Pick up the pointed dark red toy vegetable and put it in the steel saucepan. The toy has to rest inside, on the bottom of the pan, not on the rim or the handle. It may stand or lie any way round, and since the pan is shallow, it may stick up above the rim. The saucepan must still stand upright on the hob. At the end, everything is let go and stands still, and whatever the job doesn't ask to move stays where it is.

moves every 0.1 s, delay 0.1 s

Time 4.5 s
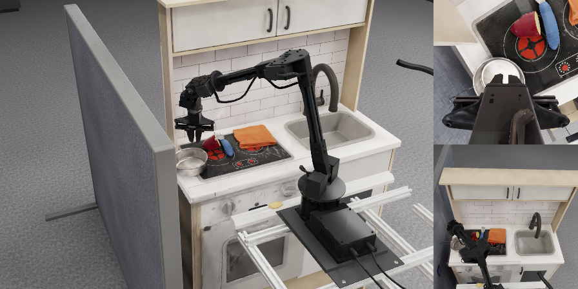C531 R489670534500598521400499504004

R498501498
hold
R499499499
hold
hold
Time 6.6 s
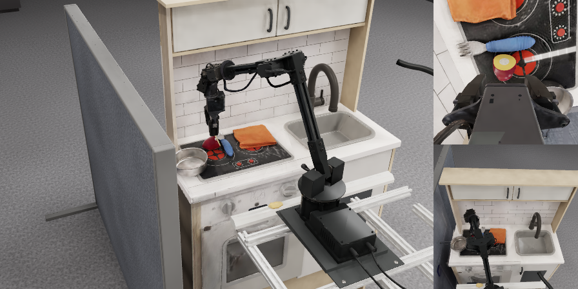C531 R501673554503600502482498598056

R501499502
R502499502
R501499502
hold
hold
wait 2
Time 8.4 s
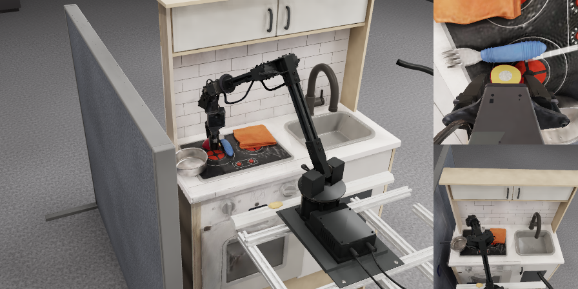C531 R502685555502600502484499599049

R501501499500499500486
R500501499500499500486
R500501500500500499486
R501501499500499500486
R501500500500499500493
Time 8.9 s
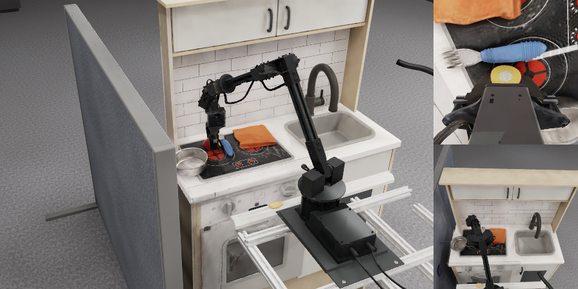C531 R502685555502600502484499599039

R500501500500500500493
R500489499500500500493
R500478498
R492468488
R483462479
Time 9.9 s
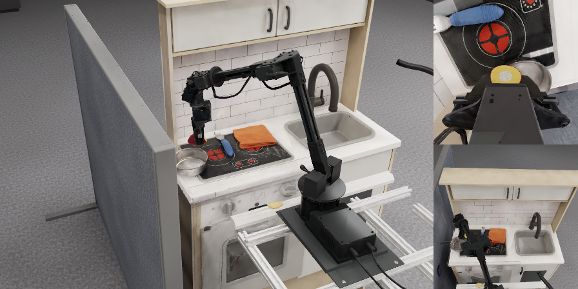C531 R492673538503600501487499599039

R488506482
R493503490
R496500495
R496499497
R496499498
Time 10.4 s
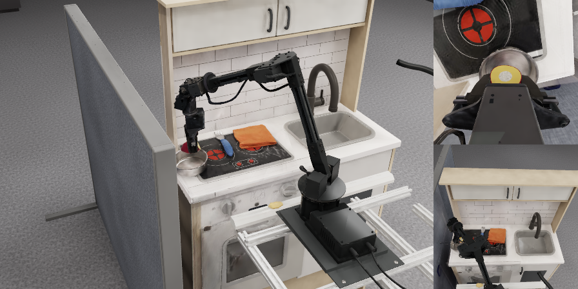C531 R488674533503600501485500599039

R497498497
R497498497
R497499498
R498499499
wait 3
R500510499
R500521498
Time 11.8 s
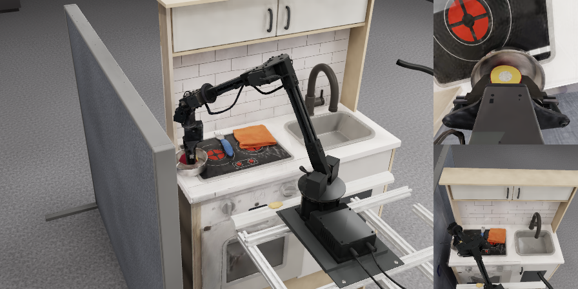C531 R487683532501600502485498599039

R501504499500500499510
R501502499500500499505
hold
hold
hold
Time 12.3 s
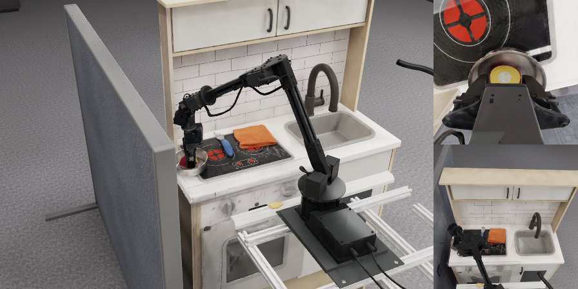C531 R487684532501600502486498599048

R501490500
R501478500
R499461501500500500508
R498448502501500502508
R496454503502499503505
R498466503
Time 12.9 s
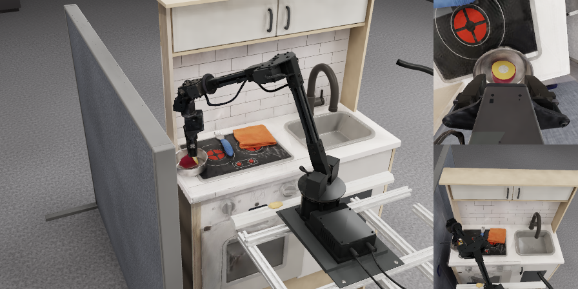C531 R488672531505600500486501599055

R499483502
R499492502
R500496501
R500496501
R500496501
R500496502
R500497501
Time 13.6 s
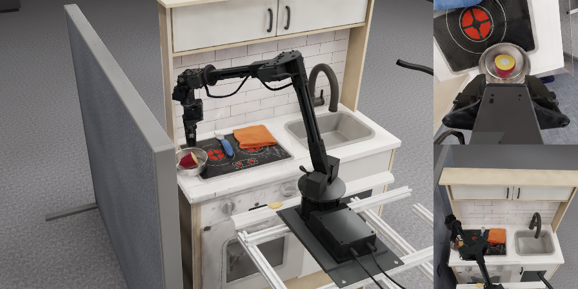C531 R488667531504600501486500599056

R499497501
hold
hold
hold
hold
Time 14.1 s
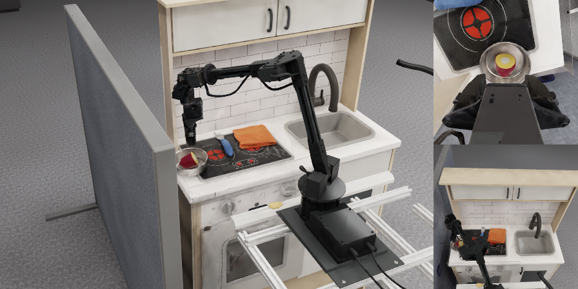C531 R488666531503600501486500599056

hold
hold
hold
hold
hold
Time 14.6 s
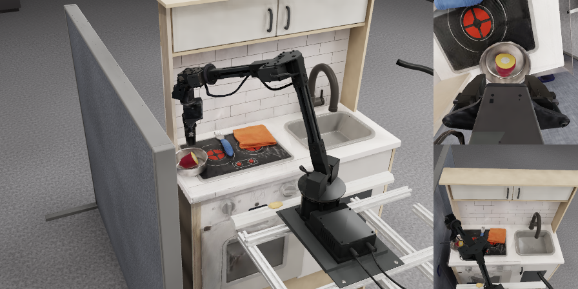C531 R488666531503600501486500599056

hold
hold
hold
hold
hold
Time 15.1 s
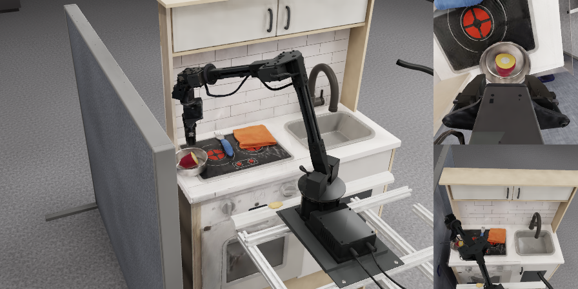C531 R488666531503600501486500599056

done
